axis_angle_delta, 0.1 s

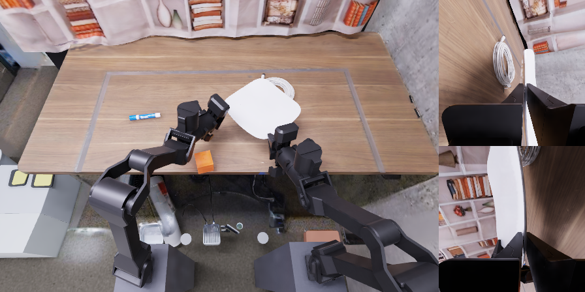R 361 -133 127, 89 33 -31, -32 -3 -95, 2. L 466 2 127, 72 -65 -24, 3 -32 95, 2. Camera -23 29 775, 48 -1 -88, -1 -100 0

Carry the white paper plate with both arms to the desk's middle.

right position: 0.7 1.1 -0.5; rotation: -0.22 -0.04 0.97 1.5; gripper: 0.0
left position: 0.4 1.4 -0.3; rotation: -0.01 -0.04 1.00 1.5; gripper: 0.0
